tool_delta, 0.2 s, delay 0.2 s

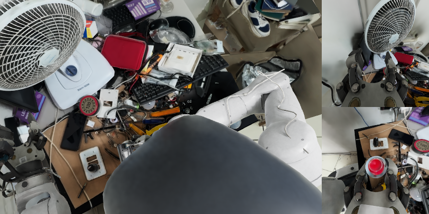R -123 849 33, -79 57 -23, -28 1 96, 42. L -361 596 104, -40 4 91, 91 0 40, 60. Camera 1009, 0 97 23, 100 0 0

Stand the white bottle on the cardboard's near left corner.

R526477541505500497483 L500500500500500500502
